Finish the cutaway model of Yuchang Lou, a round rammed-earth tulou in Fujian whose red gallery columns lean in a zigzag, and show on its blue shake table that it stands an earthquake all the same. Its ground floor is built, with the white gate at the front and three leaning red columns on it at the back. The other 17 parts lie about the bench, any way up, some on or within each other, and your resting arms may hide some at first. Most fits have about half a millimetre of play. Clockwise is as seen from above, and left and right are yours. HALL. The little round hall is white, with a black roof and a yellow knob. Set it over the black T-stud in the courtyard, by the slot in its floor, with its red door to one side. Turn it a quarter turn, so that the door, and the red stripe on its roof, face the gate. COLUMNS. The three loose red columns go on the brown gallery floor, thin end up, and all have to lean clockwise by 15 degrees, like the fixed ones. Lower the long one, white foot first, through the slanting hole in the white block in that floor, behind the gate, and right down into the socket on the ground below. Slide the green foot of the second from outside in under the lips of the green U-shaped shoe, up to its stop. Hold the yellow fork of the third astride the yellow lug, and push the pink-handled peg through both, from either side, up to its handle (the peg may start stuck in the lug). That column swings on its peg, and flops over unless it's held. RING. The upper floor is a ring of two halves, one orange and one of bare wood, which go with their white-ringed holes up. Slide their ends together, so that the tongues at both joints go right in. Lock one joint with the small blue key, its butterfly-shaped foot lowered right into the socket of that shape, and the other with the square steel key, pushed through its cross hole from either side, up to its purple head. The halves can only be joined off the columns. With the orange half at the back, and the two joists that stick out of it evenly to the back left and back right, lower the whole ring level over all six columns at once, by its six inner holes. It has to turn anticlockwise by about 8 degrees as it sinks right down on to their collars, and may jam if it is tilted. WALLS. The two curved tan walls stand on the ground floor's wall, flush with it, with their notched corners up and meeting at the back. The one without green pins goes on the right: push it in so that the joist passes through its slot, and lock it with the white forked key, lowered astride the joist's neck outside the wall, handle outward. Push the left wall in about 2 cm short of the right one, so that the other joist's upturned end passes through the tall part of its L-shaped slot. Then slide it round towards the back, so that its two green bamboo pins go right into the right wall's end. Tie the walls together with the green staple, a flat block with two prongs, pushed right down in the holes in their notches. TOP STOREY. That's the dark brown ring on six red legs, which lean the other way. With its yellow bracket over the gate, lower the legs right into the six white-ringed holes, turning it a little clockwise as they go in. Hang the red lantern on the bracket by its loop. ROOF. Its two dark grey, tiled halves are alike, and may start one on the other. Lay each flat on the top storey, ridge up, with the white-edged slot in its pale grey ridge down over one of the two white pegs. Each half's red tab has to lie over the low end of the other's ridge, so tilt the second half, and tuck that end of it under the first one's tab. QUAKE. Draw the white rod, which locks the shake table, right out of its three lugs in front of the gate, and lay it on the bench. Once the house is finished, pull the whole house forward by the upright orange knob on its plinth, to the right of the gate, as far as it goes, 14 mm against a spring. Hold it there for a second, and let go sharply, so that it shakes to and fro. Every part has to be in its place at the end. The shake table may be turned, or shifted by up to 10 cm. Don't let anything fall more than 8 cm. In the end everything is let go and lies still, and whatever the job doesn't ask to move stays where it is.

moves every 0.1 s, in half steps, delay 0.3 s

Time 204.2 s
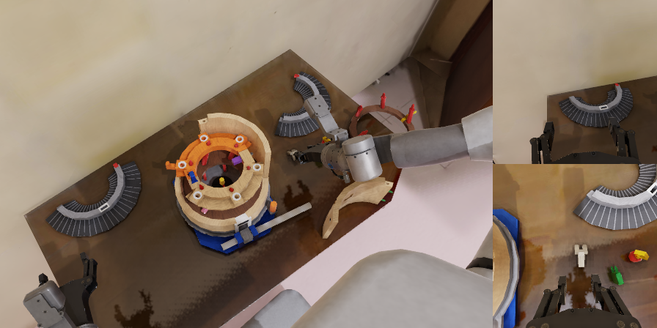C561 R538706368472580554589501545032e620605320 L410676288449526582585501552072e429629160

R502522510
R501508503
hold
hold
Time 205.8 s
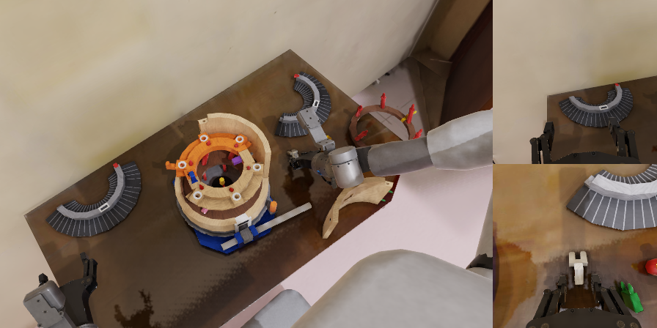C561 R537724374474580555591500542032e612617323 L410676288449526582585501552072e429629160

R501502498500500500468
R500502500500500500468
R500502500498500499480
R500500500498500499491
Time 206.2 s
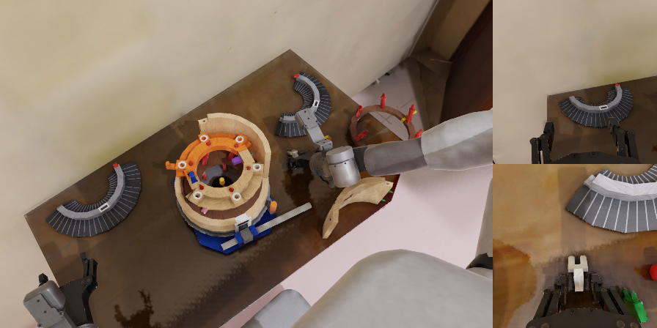C561 R536726375474579555591500542026e611618324 L410676288449526582585501552072e429629160

R501500498500500500491
R501500498500500500491
R500488500
R500478500
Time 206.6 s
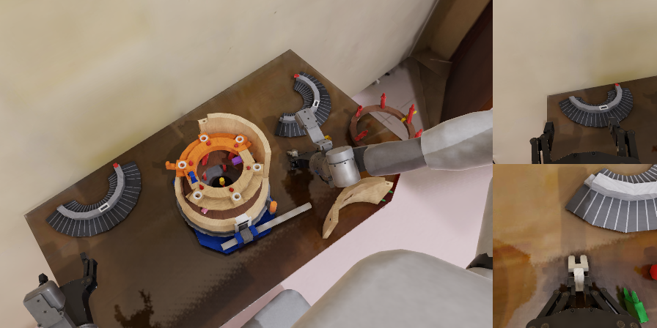C561 R536726375474580555591500542010e611618324 L410676288449526582585501552072e429629160

R497466501
R495462502
R496474503
R496488503
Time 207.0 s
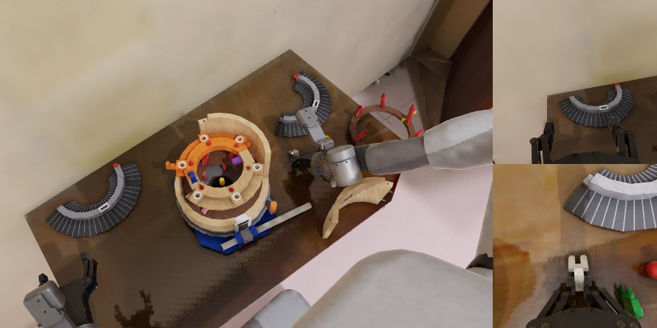C561 R537724375475580554591500542010e612617324 L410676288449526582585501552072e429629160

R497496501
R496496500
R496496500
R497496501
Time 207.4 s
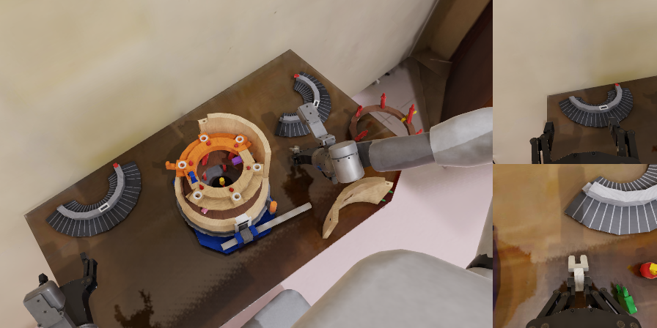C561 R537720375475580554591500542011e613615323 L410676288449526582585501552072e429629160

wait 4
R497482501501498498491
R496464503499496497491
R482440505500478491491
R473426509501462485491
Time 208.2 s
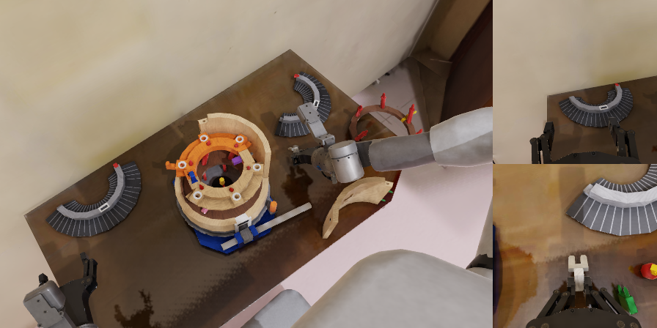C561 R536719375475580554590500543011e614614323 L410676288449526582585501552072e429629160

R460420514501446479491
R456424517500434473491
R456430519499428470491
R462434524500426467491
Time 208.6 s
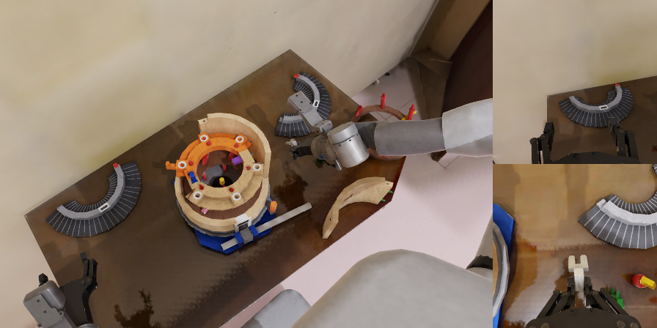C561 R533708375472583547579492561010e616609323 L410676288449526582585501552072e429629160

R469450518501440474491
R477464516500458482491e474500516
R487476509499462484491e474500516
R483478507499462484491
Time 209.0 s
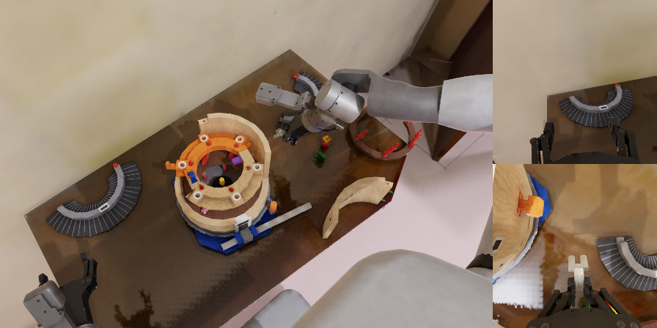C561 R525696376471591530533480592010e612606326 L410676288449526582585501552072e429629160

R478468509499444475491
R467454513498428468491
R465444517499426466491
R464442520501428470491
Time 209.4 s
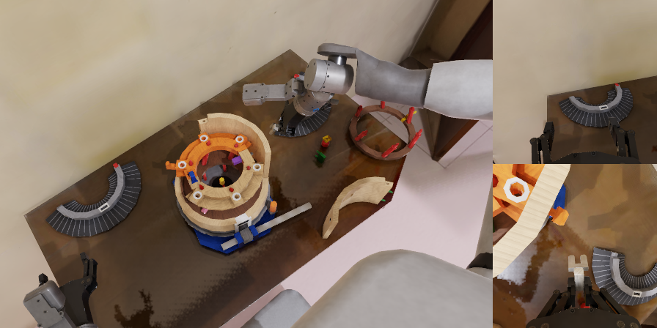C561 R522690377476595520499479598010e606604330 L410676288449526582585501552072e429629160

R465448517502438472491
R466452515501446474491
R467462509499454479491
R467472504500462482491
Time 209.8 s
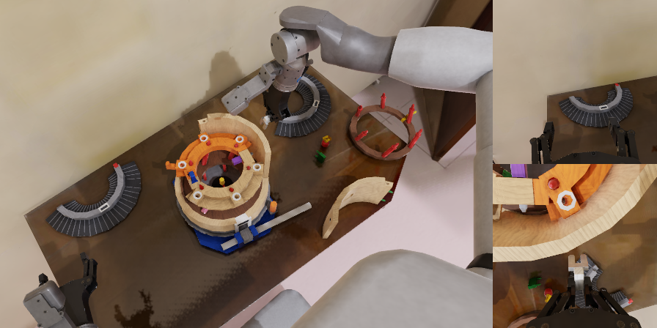C561 R515680379490599509445487582010e590596336 L410676288449526582585501552072e429629160

R470494492502474487491
R469510481502482492491
R482522478501490494491e468480498
R486528478e475478497
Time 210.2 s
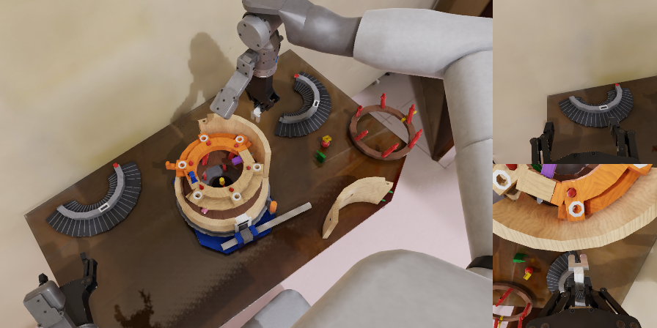C561 R508674379502600507421497561010e576591338 L410676288449526582585501552072e429629160

R499514493
R501504498
hold
hold
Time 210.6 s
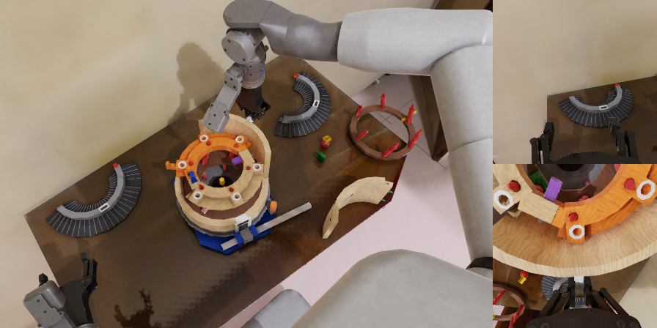C561 R504677375504600508417499556011e570589337 L410676288449526582585501552072e429629160

R500504500
R499506497
R499508497
R499510497e488484497
R502512496e487480496
R504508502
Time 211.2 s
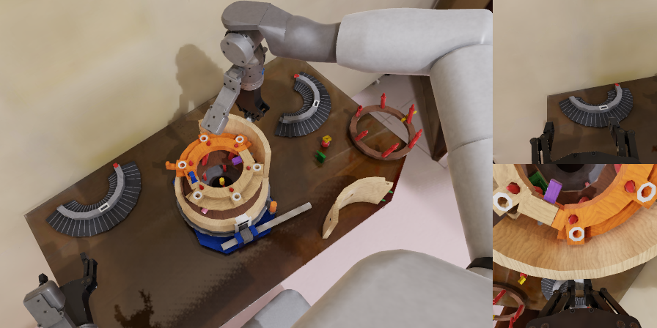C561 R503678375504600508417499556011e569588337 L410676288449526582585501552072e429629160

R502508501
R501510498
R501508498
R501506498e492490498
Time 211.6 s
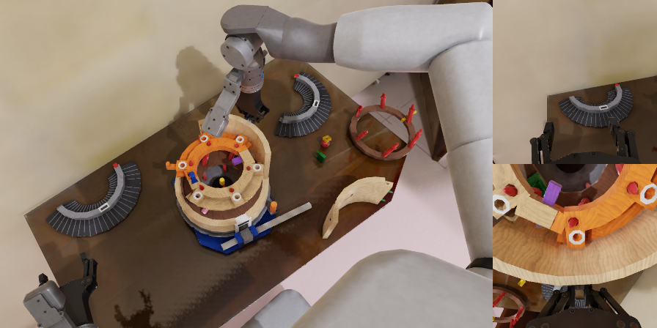C561 R503679375505600508417499556011e568586337 L410676288449526582585501552072e429629160

R499504497e492490498
hold
hold
R498504499
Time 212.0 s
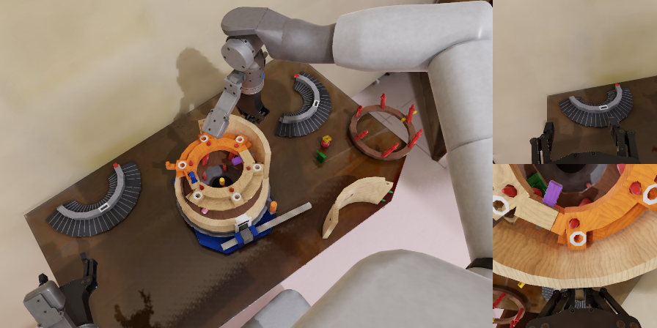C561 R504681375505600508417499556011e567586337 L410676288449526582585501552072e429629160

R498508499
R498512499
R498514499
R499514497
R499514497e490494497
R499514497e490492497
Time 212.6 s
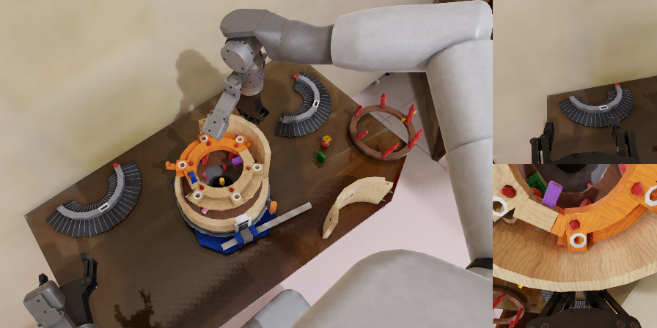C561 R504682375505600508417500556011e567586337 L410676288449526582585501552072e429629160

R500510500
R498504499
hold
hold
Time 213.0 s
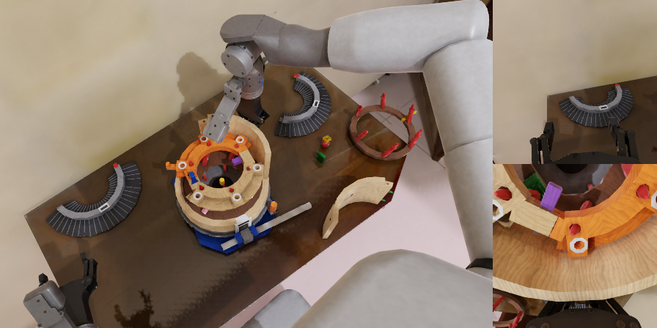C561 R504684375505600508417500556010e565585337 L410676288449526582585501552072e429629160

hold
R499504497
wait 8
R501506498
R501508498
R501508498
R501506498
R501506498
R501506498
R501506498
R501506498
R501506498
R501506498
R501506498
R501506498
R501506498
R501506498
R501506498
R501504498
R500502500
R500502500500500500516
R500502500500500500516
R502502501500500500513
hold
hold
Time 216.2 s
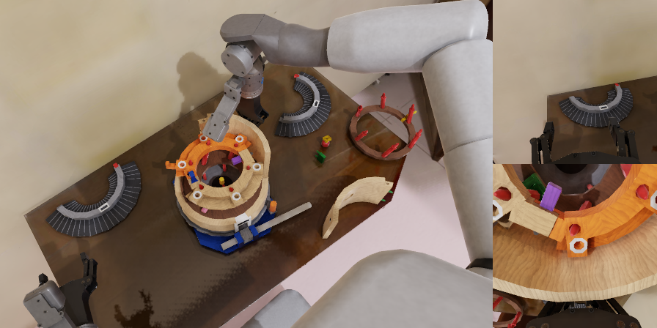C561 R503684375505600508417499556017e565585337 L410676288449526582585501552072e429629160

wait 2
R501494498
R501486498
R499466497
R496452498
R502448496499502502510
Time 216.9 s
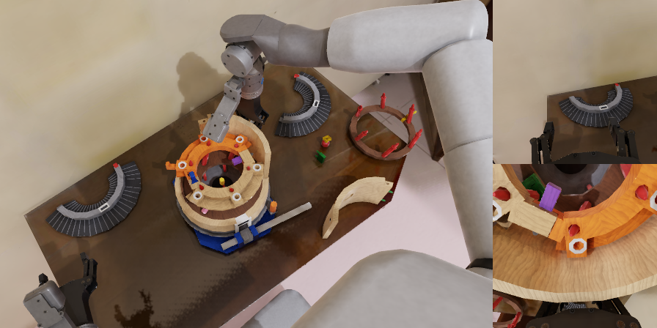C561 R503684375505600508417499555025e565585337 L410676288449526582585501552072e429629160

R509452491498504504510
R533466483497506505507
R550480475494506508500
R575498465489510513500
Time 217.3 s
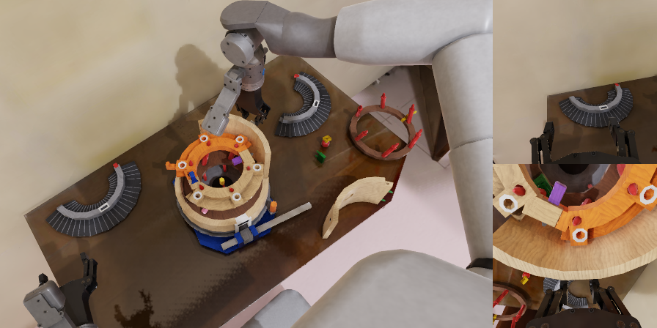C561 R504676373505600507417500556030e569581336 L410676288449526582585501552072e429629160

R592510458486514515500
R611520449479520521500
R617524446477524524500
R621528443474526527500
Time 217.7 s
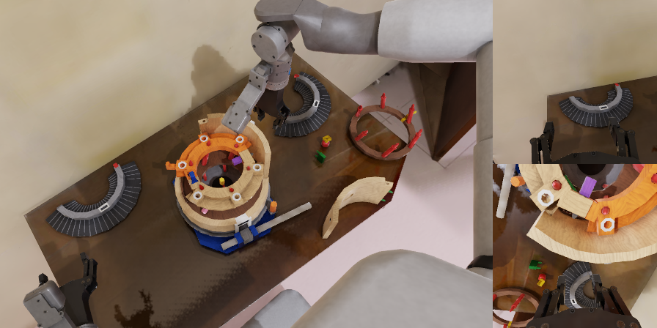C561 R516674367498600501421498561034e586581334 L410676288449526582585501552072e429629160

R619528442473526529500
R614528448476526526500
R608526450478522523500
R592526456482518518500
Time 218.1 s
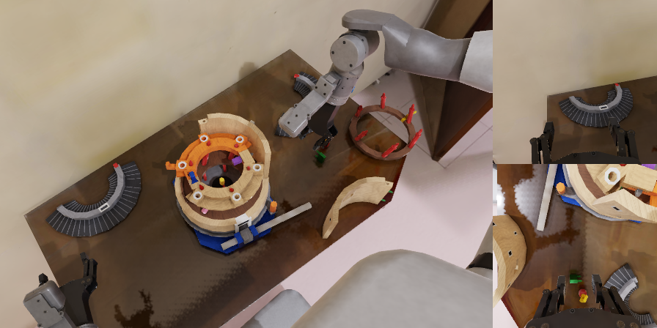C561 R540679356479597486432497574034e615590323 L410676288449526582585501552072e429629160

R580528463487516514500e546516427
R559530469490510511500e527492453
R553540468491508505500
R528538474495506502500
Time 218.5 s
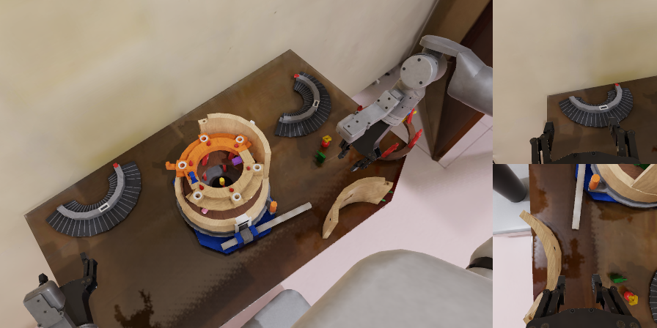C561 R560685346462589476443498582034e634603304 L410676288449526582585501552072e429629160

R508534484
R500518491e497488507
R502506496e497488505
hold
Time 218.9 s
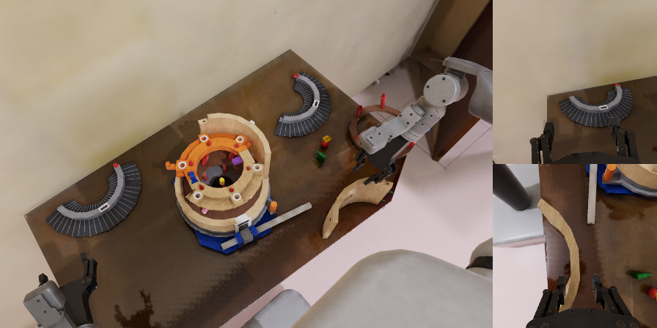C561 R568692341457587474448500585034e638602298 L410676288449526582585501552072e429629160

hold
hold
hold
hold
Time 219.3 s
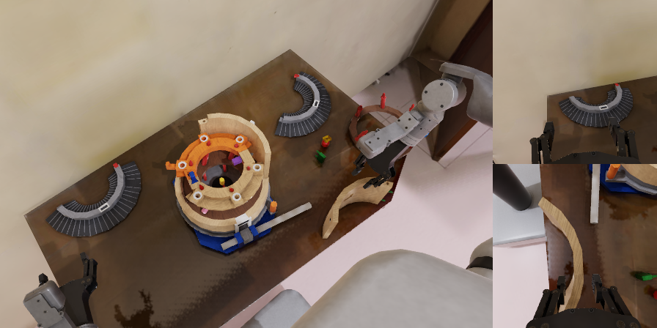C561 R568693340458587474448500585034e637601299 L410676288449526582585501552072e429629160

hold
R494512495
R488524492
R486534487
R485538486
R489532486
R494524490
R498512495
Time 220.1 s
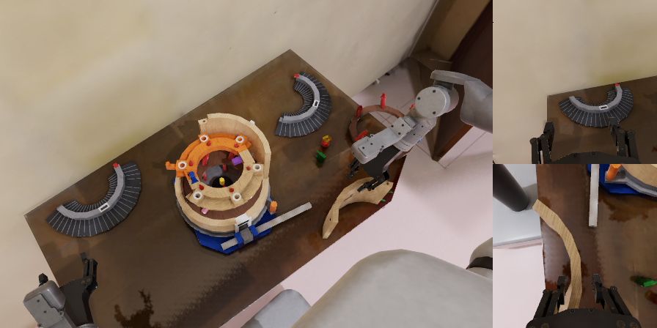C561 R565698339457587475448499585034e636600301 L410676288449526582585501552072e429629160

R501504498
R503502499500500500466
R503502499500500500466
R503502499500500500478
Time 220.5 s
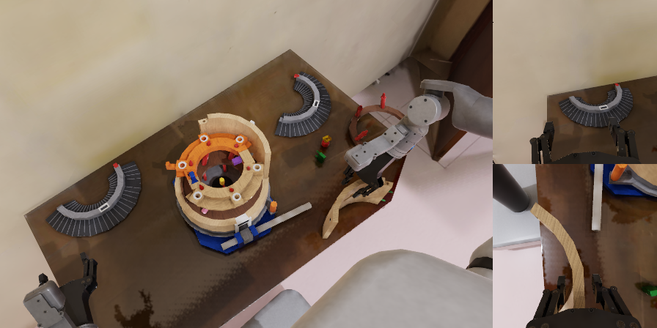C561 R564701338457587474447500585034e634600304 L410676288449526582585501552072e429629160

R502502501500502500489
R502502501500502500489
R502502501500500500488
R500490500
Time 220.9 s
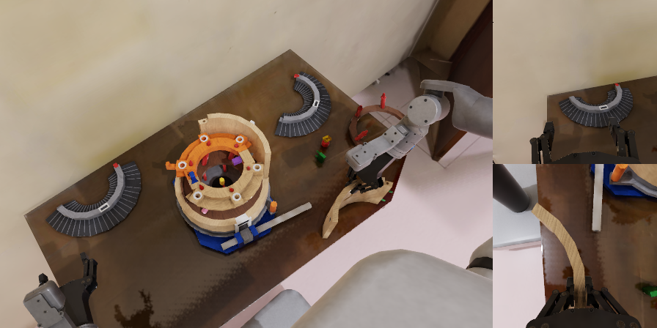C561 R564701337457586474447500585013e634600304 L410676288449526582585501552072e429629160

R502478501
R497466501e509492486
R494462504e509490486
R497480496
R499494497
R496496498
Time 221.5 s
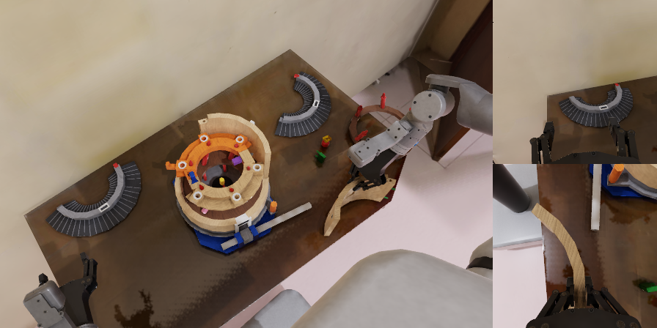C561 R564697338457587474448500585013e636600302 L410676288449526582585501552072e429629160

R497496501
R497496501
R497498501
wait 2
R493482497
R487466494
R462462482502498501490
R441466470502496501490
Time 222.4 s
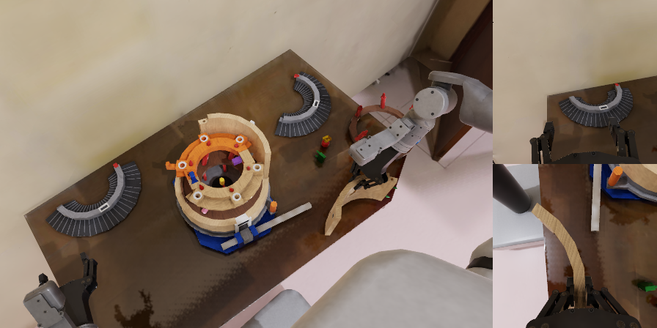C561 R564695337458587474448500585013e636599301 L410676288449526582585501552072e429629160

R419474452501492503490
R405482443501492503490
R399488438499490502490e469488551
R402494437500488500490e459490562
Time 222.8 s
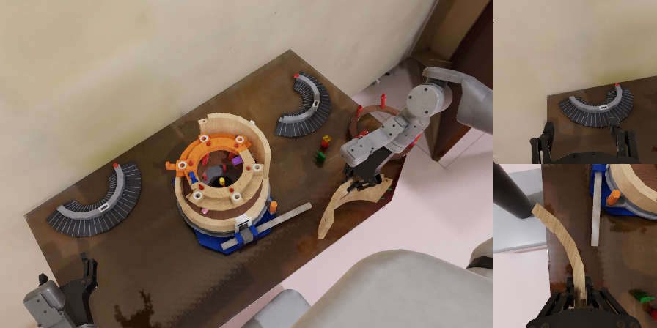C561 R556689332458587473447500585013e636599300 L410676288449526582585501552072e429629160

R403500433499486497490
R404498432498486499490
R401496434499486502490
R402496435500486500490
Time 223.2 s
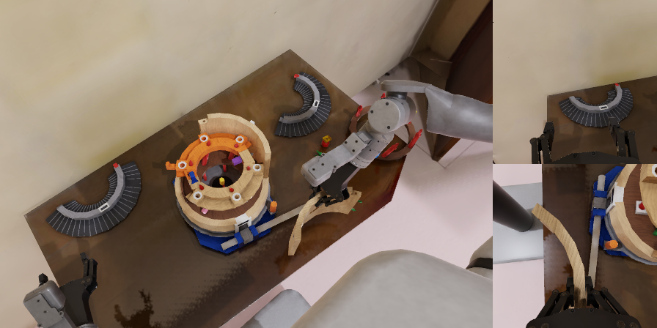C561 R535687321459587472442499581013e630598310 L410676288449526582585501552072e429629160

R402498435500486500490
R402498435500486500490
R403498438500488500490e401536550
R402500441500490500490e399544540
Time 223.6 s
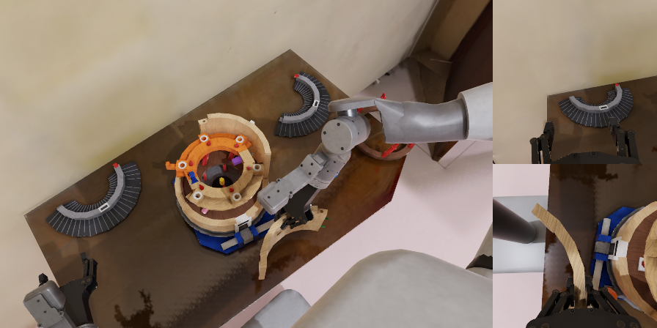C561 R515686308461587468436500576013e615600324 L410676288449526582585501552072e429629160

R406506441499492502490
R413510445499492502490
R431520458500494500490
R446528469
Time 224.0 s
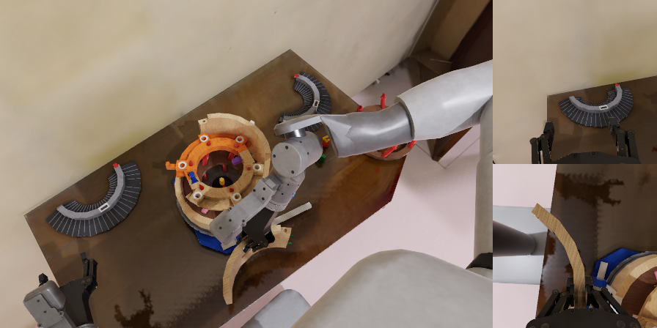C561 R495686296464587465430500571013e595605334 L410676288449526582585501552072e429629160

R468544483e461540497
R486554491e481542493
R497552496
R499542497
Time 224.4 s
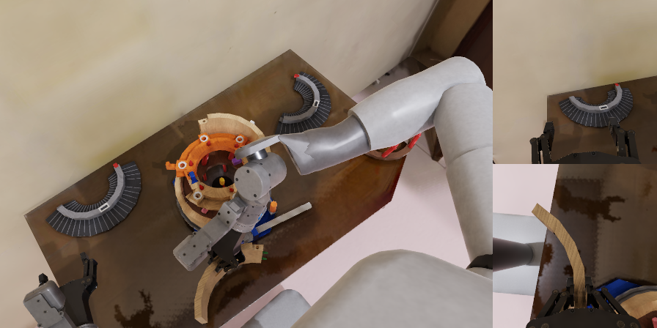C561 R482690288465586464427499569013e579611337 L410676288449526582585501552072e429629160

R500524500
R502510501
hold
hold
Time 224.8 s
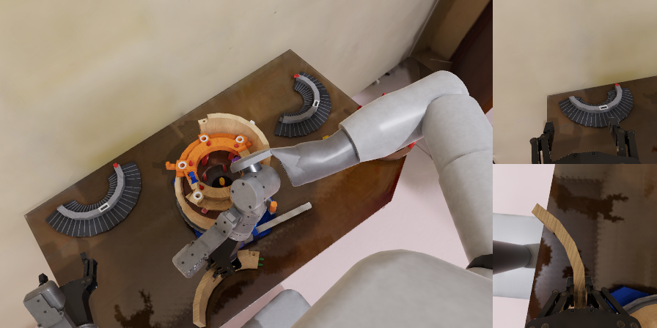C561 R481698287465586464428500569013e577616336 L410676288449526582585501552072e429629160

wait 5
R500506500
R500510500500498500490
R500512500
R498510499
R500506500
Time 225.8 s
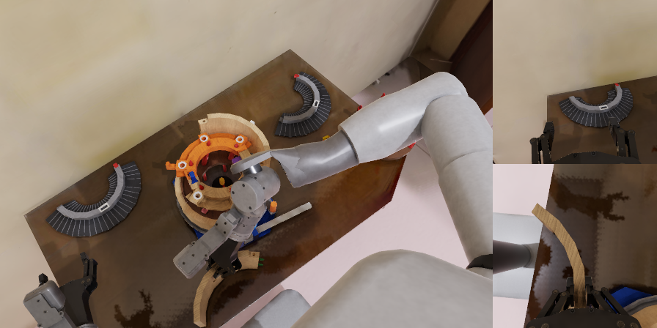C561 R481700287465586464427499569013e577617335 L410676288449526582585501552072e429629160

hold
hold
hold
R500502500 L519504498497508501463
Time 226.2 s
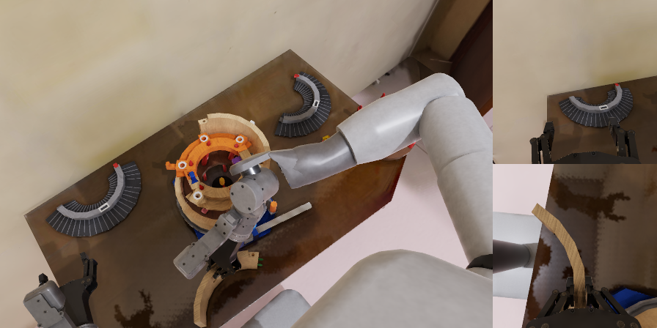C561 R481701287465586464427499568013e576617335 L410676288449526582585501552072e429629160

R499500502 L537508498493516501463
R499500502500500500516 L563516493486528502475
R499500502500500500516 L580516490481538502493
R503494504500500500513 L599522488475554501500
R505486504 L611522487470568503500
